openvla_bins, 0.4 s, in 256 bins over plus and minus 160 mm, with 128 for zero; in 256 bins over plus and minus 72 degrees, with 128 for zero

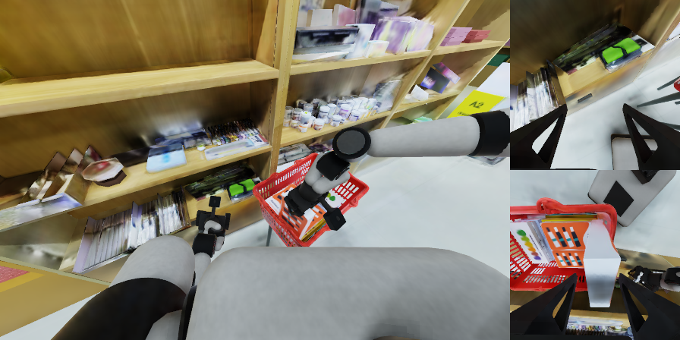R 144 117 488, -7 61 79, -82 41 -39, 68. L -182 203 688, -12 -9 99, 98 14 13, 89. Base. Camera 138, 0 -70 -72

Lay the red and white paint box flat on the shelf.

129 131 132 128 128 128 171 128 128 128 128 128 128 253 128 128 128
